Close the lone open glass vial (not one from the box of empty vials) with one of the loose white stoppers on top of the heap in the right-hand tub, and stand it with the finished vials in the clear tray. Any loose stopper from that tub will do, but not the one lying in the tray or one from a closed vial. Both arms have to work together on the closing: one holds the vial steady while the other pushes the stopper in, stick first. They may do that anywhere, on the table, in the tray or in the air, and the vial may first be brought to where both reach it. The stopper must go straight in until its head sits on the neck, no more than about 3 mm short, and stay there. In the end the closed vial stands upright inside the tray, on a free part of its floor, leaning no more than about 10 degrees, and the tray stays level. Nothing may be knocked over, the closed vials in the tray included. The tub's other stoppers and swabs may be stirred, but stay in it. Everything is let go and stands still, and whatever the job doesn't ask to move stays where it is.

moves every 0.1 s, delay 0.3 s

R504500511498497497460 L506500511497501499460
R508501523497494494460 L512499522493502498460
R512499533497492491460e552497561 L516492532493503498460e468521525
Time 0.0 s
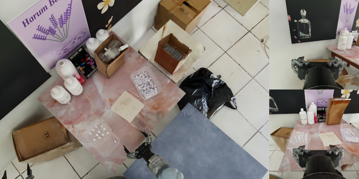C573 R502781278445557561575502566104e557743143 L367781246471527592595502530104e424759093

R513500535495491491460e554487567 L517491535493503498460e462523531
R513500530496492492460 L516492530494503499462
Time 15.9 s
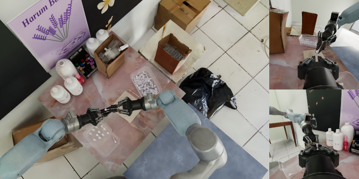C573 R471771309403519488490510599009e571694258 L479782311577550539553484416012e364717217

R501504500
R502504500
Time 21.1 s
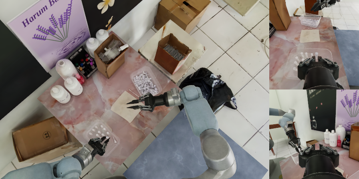C573 R497762312403519488490510599018e578693250 L475794279543576549575500434012e361706218

hold
hold
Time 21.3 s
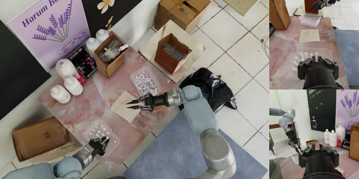C573 R497762312403519488490510599018e578693250 L476794278543576549575500434012e361706218

L501504500
L501506500
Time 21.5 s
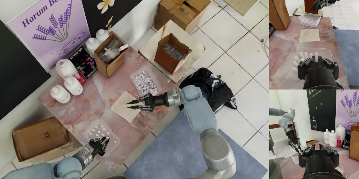C573 R497762312403519488490510599018e578693250 L476794278543576549575500434012e362705218

L502506499
L502507498
L503508499
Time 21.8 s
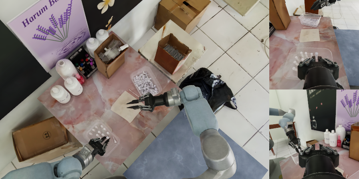C573 R497762312403519488490510599018e578693250 L476795279543576549575500434012e362706218

L502508499
L501507499
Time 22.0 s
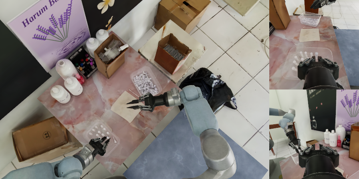C573 R497762312403519488490510599018e578693250 L476796279543576549575500434012e362706218

L501508499
L501507499
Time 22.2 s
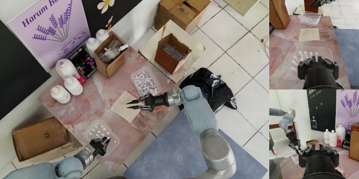C573 R497762312403519488490510599018e578693250 L476797279543576549575500434012e363707219

L501507499
L501508499
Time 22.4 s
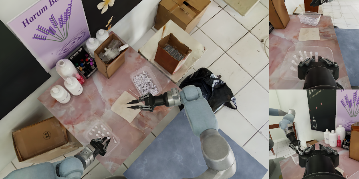C573 R497762312403519488490510599018e578693250 L476799279543576549575500434012e363708219

L501508499
L501507499e501511498
